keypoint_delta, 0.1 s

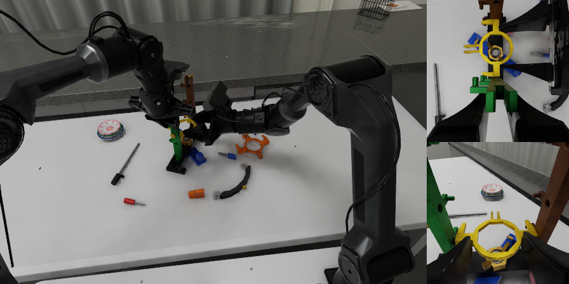R -74 489 569, -90 34 28, 30 0 95, 53. L -114 428 509, 12 93 34, 95 -1 -32, 18. Camera 582, -3 70 72, 100 4 0

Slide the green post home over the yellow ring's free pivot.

R500500500512500539488500461 L500500501483499509517498497
